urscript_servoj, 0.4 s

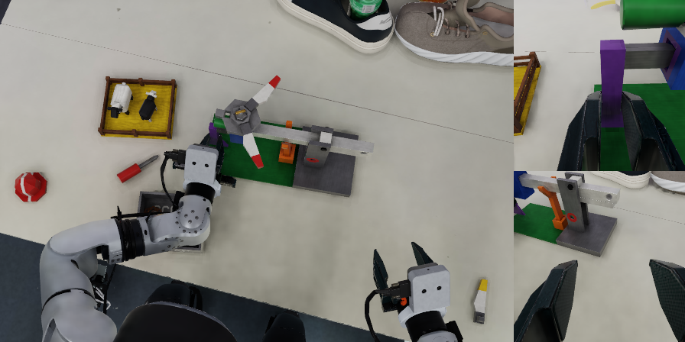R joints 24 -48 -44 -38 54 46 32, 247 -226 151, 83 43 -36, 46 -89 -1, 54. L joints -42 39 -70 2 -61 -12 60, 378 103 52, 97 9 -24, 9 -100 -3, 14. Camera 79 -60 947, 28 8 -96, 27 -96 0
servoj([0.4261, -0.8322, -0.7736, -0.6575, 0.9498, 0.7974, 0.5516]) # right
rq_move(87) # right
servoj([-0.7349, 0.6835, -1.2143, 0.0387, -1.0725, -0.2070, 1.0501]) # left
rq_move(211) # left

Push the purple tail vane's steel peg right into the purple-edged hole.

rq_move(86) # right
servoj([-0.7541, 0.6326, -1.2258, 0.0633, -1.0545, -0.1902, 1.0777]) # left
rq_move(255) # left
